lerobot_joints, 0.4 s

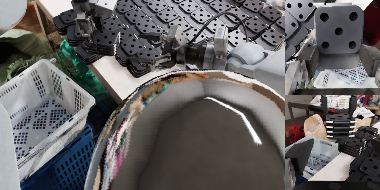R joints -153 -59 89 70 94 27 -38, 609 86 132, 22 97 -11, 98 -22 0, 86. L joints 122 79 -52 -50 -75 -6 74, 632 191 134, -4 -17 -98, -99 16 1, 56. Camera -43 29 827, 58 3 -81, 6 -100 0
{"right_j1.pos": -153.5, "right_j2.pos": -59.3, "right_j3.pos": 89.4, "right_j4.pos": 69.8, "right_j5.pos": 94.2, "right_j6.pos": 26.9, "right_j7.pos": -37.9, "right_grip.pos": 88, "left_j1.pos": 121.6, "left_j2.pos": 79.3, "left_j3.pos": -51.5, "left_j4.pos": -49.6, "left_j5.pos": -75.4, "left_j6.pos": -5.7, "left_j7.pos": 74.3, "left_grip.pos": 57}

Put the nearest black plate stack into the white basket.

{"right_j1.pos": -153.5, "right_j2.pos": -59.3, "right_j3.pos": 89.4, "right_j4.pos": 69.8, "right_j5.pos": 94.2, "right_j6.pos": 26.9, "right_j7.pos": -37.9, "right_grip.pos": 87, "left_j1.pos": 121.8, "left_j2.pos": 79.4, "left_j3.pos": -52.1, "left_j4.pos": -48.3, "left_j5.pos": -74.1, "left_j6.pos": -9.1, "left_j7.pos": 75.1, "left_grip.pos": 15}
